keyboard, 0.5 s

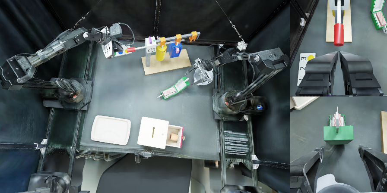R 267 964 381, -81 44 -39, -44 -2 90, 64. L -121 796 481, 63 76 14, 21 0 -98, 0. Camera 1054, 0 96 27, 100 0 0

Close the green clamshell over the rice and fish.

R> f1 s1
